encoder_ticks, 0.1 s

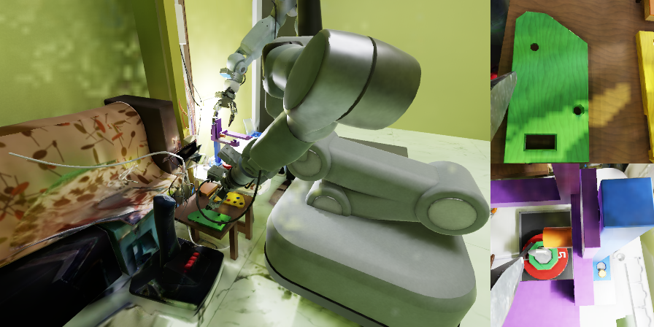R joints -105 -58 50 111 83 -4 -32, 408 -91 216, 3 48 -88, 100 -4 1, 86. L joints 156 -35 -51 -143 -62 -2 -26, 201 274 80, 65 -10 -76, 6 -98 19, 91. Camera -223 800 567, 44 -77 -46, -87 -49 -1
854,1394,2616,3313,2987,2001,1685,86,3826,1651,1469,426,1348,2027,1751,91

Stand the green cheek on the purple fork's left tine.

854,1394,2616,3313,2987,2001,1685,86,3856,1623,1512,431,1435,1990,1734,90
